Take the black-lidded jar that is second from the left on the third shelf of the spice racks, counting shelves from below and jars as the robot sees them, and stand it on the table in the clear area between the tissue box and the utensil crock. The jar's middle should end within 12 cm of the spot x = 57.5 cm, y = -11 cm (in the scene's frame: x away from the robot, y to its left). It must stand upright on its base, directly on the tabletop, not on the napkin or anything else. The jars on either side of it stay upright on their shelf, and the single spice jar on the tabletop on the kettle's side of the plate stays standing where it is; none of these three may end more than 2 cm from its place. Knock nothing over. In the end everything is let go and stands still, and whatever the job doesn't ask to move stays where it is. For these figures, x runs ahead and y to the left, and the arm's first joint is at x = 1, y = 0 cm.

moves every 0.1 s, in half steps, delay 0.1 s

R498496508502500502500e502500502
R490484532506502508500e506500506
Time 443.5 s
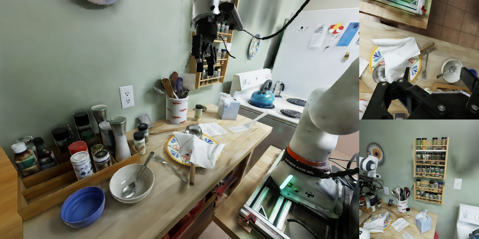C528 R526525379507594467444476421088e627455347

R481466572512504518500e512500514
R473444618520508530500e520500522
R472416664526508540500e528500530
R476394700534512546500e536502536
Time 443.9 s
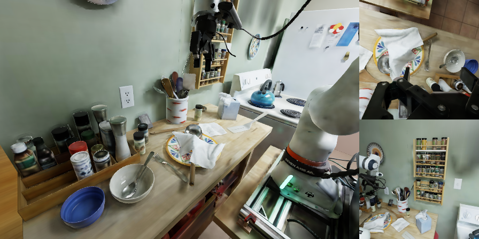C528 R523521389498596472444476421088e629455349

R490374732540514550500e540504544
R508362754546516550500e544506548
R512396682534510536500e532504536
R528394690536510534500e532506540
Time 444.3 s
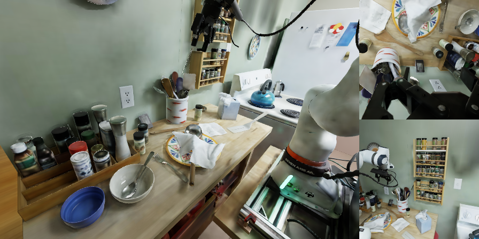C528 R522505424473596493442478422088e634455355

R544390710540514534500e532508544
R568378751548518536500e537510554
R562408687536514524500e526508542
R580412685536514522500e528510542
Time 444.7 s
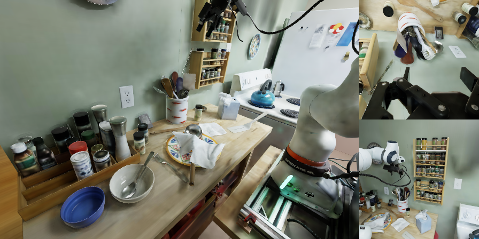C528 R529490457457589515438483423088e639456361

R588414685540516518500e528512544
R606412703544518518500e528514550
R618420695542518514500e526516550
R614434665536514510500e524514544
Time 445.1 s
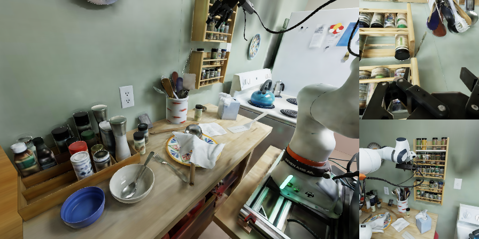C528 R544479486452580537431491428088e643458367

R591448625530510506500e518512536
R557460581520506504500e512508526
R526472544514502502500e506506518
R506478520508498500500
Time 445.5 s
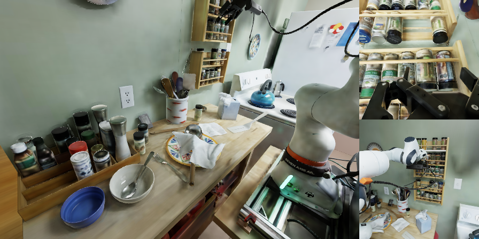C528 R559473505452572550426498432088e646459371

R498482510506498498500
R498486508506498498500
R500488508
R502488508
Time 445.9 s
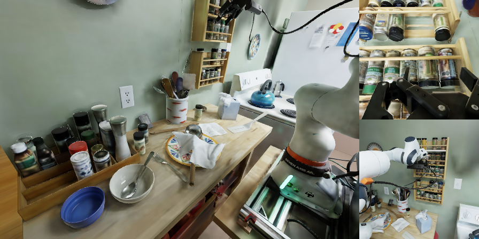C528 R559472506452571551426499432088e646459372

R502490508
R502492506
R500496504
hold
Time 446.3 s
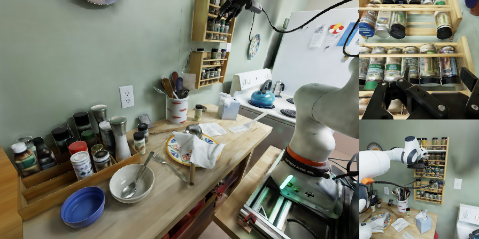C528 R559471507452571552427500432088e646460372

hold
hold
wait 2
R488518510500502500464
R476534520500504500464
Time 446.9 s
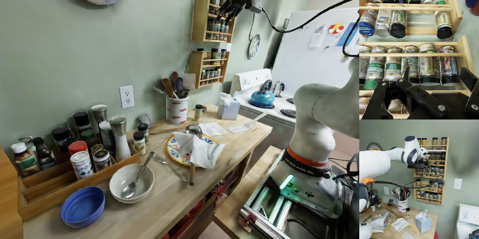C528 R559471507452571552427501432087e645459373

R466542530498506500468
R462544532498506500478
R466534524498506502489
R472524522498506502500
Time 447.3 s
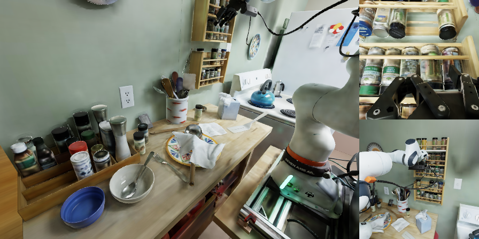C528 R555475511453571553426502433054e642459375

R478516520496504502500
R486510514496504504500
R486504516
R486502514
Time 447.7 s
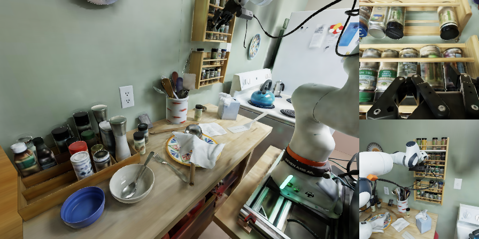C528 R552478513454571554425501434053e638458376

R486502514
R486502516
R484502516
R484502518
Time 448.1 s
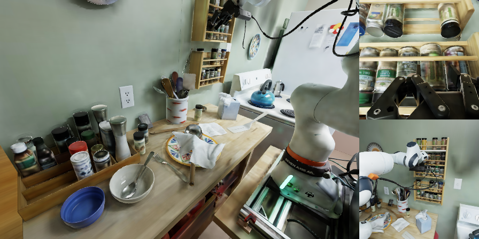C528 R550479515454571554425501434053e636458377

R488500512
R492500508
R496498504
hold
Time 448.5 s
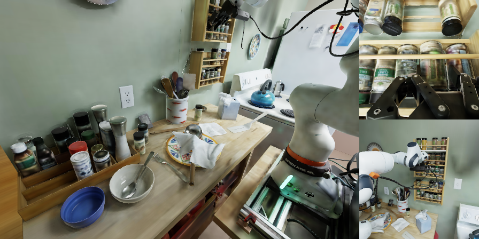C528 R549479517454571554425501434053e633458378

hold
hold
hold
hold
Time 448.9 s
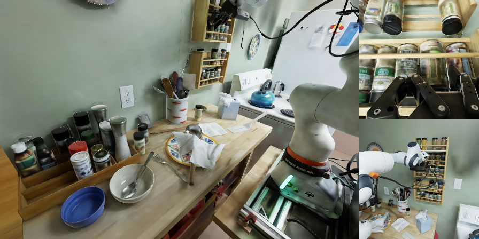C528 R549479517453570554425500434053e633458378

hold
hold
hold
hold
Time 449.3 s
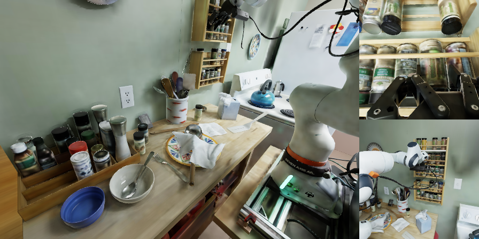C528 R548479517453570554425500434053e632458378

hold
R502502500500500498460
R502502498500500498460
R502502498500500500460
R502502498500500500460
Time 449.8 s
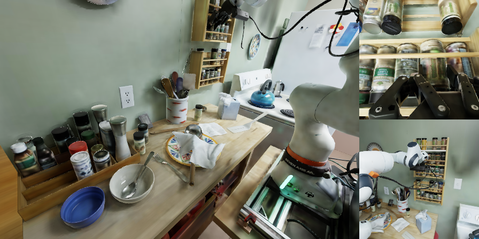C528 R548479517453570554425500434047e632458378

R502502498500500500460
R502502498500500500460
hold
hold
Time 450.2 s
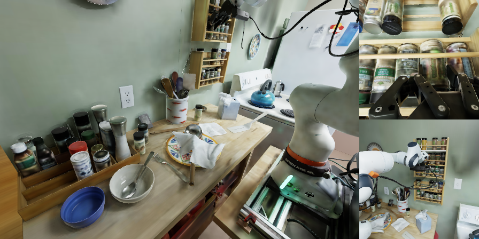C528 R549479517454570554424500435047e632458378

hold
hold
R498496498504500504490
R498488498508500508490
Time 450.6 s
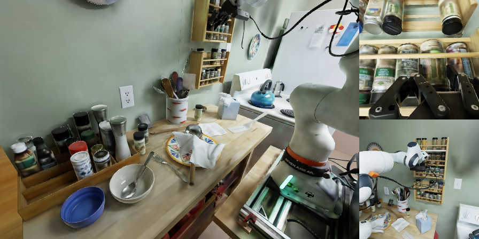C528 R549479517454570554424500435047e632458378

R500488498514500512490
R500490498516500518490
R498492496518498522490
R498494494518498524490
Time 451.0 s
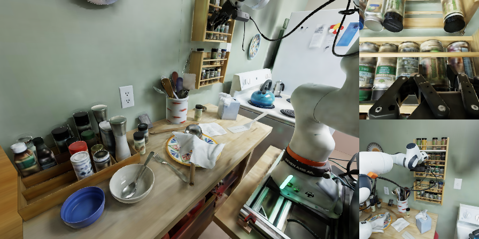C528 R549478517452566558424502435047e634458377

R496494492518498524490
R496494490518498524490
R498494488518498524490
R498496488518498524490
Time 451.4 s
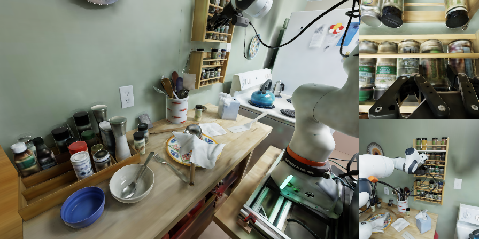C528 R549478518447556563424501435047e639458376

R500496486518498524490
R500498486518496524490
R502498486518496522490
R502498486520496522490
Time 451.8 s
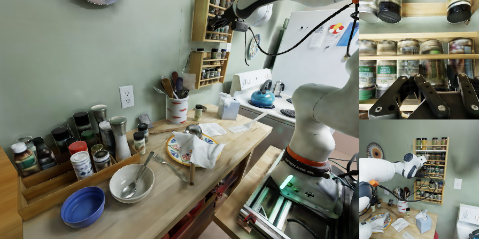C528 R549478517443545568424500436047e643460376

R502498486520496522490
R502498488520496522490
R500496486520494522490
R500494488520494522490
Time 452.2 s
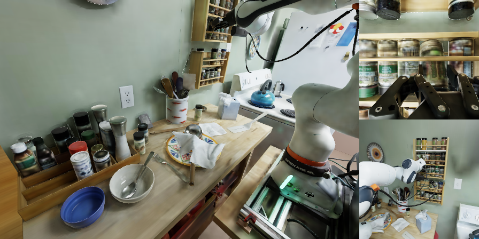C528 R550479516440534572423500436047e647461376

R500488488520494522490
R500486488518494522490
R502480486518494524490
R504478484518494524490
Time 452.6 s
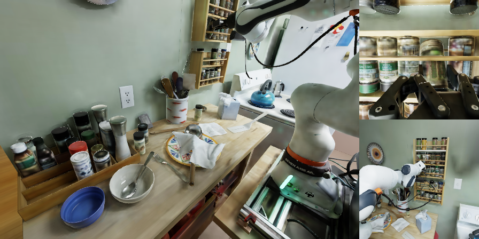C528 R551478516438523575423500436047e650463379

R504476486516494520490
R506476486514494516490
R506472486510494512490
R508470484508494510490
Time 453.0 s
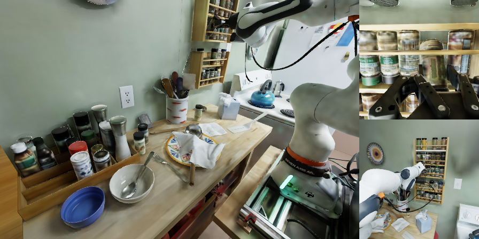C528 R552475514436513576424499435047e654465380

R512462480504496508490
R516456474502496506490
R522456468498496500490
R524462466494496496490
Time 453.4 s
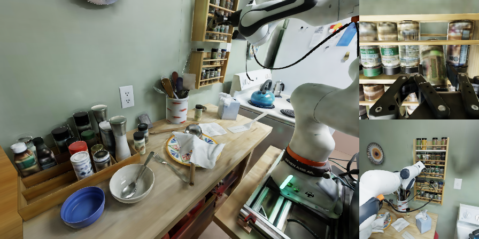C528 R554470512435511575424499435047e656466379

R522472470492496496490
R518482472490498498490
R514490476490498500490
R510494478490498500490
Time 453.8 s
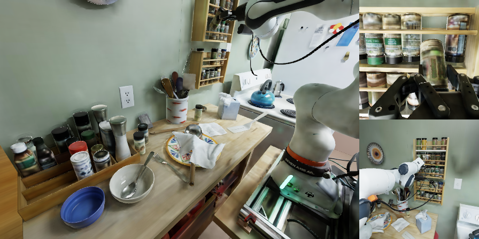C528 R558466509436515575424501435047e658465372

R510494478490498500490
R506494482492498502490
R502494486492498504490
R500496490494498506490
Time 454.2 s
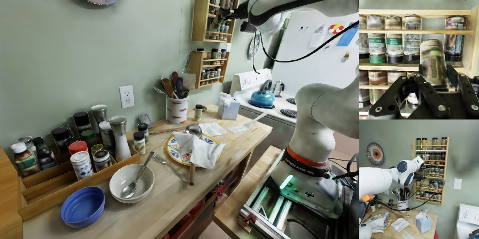C528 R559466507436519575424502435047e659464369

R498498492494496506490
R498498494496496506490
R498498494496498506490
R498496494496498506490
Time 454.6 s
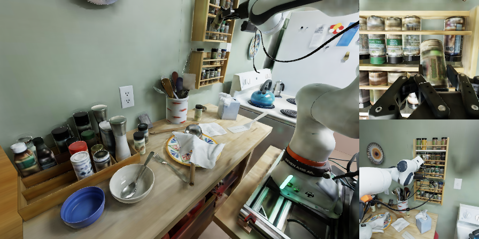C528 R559466506436520574424501435047e659464368

R496498494498498506490
R494498496
R494498498
hold
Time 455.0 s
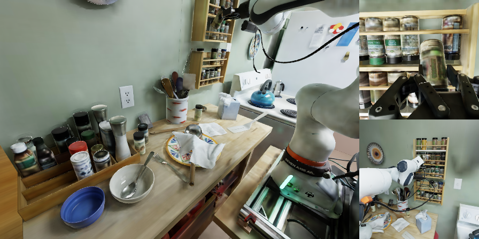C528 R559465506435519574425498434047e660465368

hold
R502500504
R504500504
R502498504
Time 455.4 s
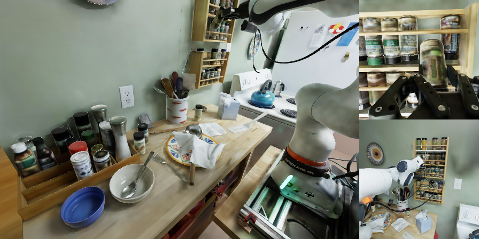C528 R559466505435519573425497434047e661465368

hold
hold
hold
hold
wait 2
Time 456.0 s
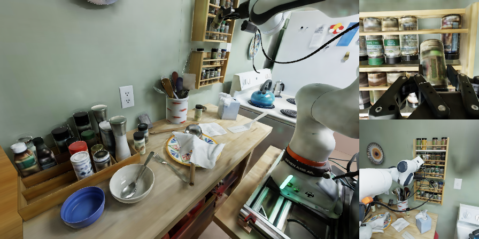C528 R559465506435519573425497434047e661465368

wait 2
R516510478490506488490
R532520454478512480490
R539538436468520472490
R541556428464528468490
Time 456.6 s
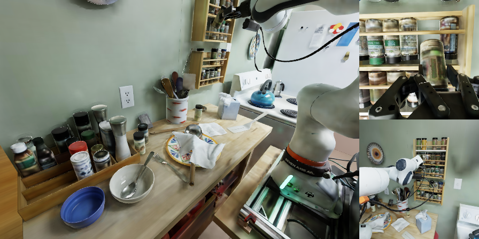C528 R560465502437524573424498435047e659464363

R531584434464532470490
R523604442466536474490
R518600458470532480490
R514604464474530484490
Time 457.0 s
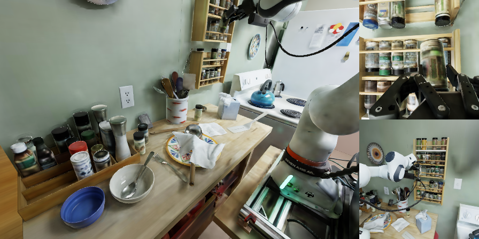C528 R564472492451543576416499446047e651461346

R514606466476530488490
R514610464476532488490
R514588472482526490490
R514588472484526492490
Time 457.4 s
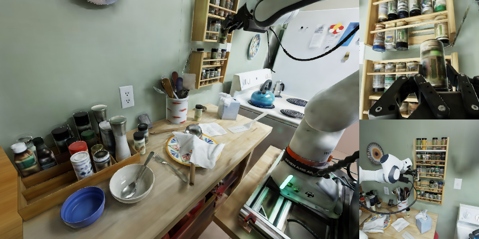C528 R563485487463553576410499457047e643459338

R516590472484526494490
R516604468484530492490
R516590472486526492490
R516592472486526494490
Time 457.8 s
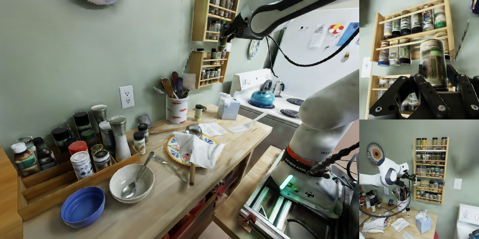C528 R562496482472558576406499466047e637459334

R518596472486528494490
R518604470486530494490
R520590476488526494490
R520592476488526496490
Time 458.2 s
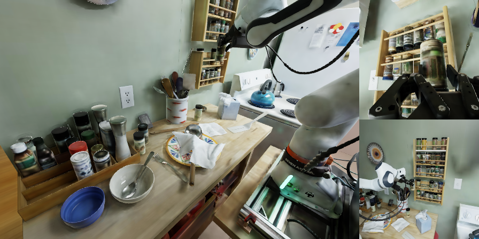C528 R561507478480562576403499475047e631459331

R522594478490526496490
R520604476490528496490
R520590482492524496490
R520592484492522496490
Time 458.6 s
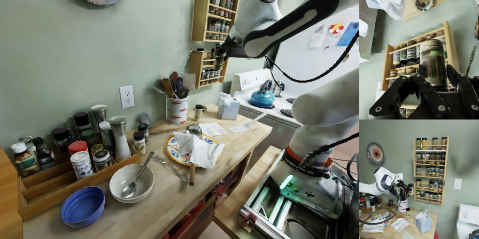C528 R560519474487565575401499484047e625459329

R520594488494522498490
R520604488494522498490
R520590492496518500490
R520592492496516500490
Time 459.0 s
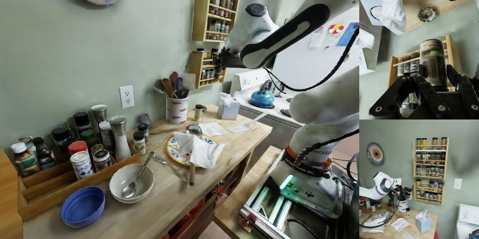C528 R560531471494567574400500491046e619459328

R522594494498516500490
R522604494498516498490
R522590496498516498490
R524592498498514500490
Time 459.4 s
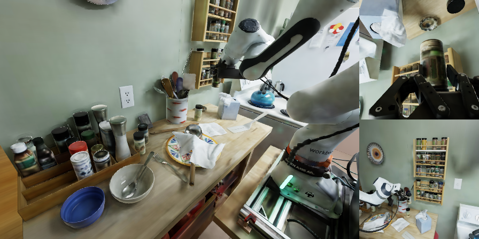C528 R559543469497568574400500496046e610459330

R524592500498514500490
R524600498500514500490
R526588500498514498490
R528580502498514498490e410526517
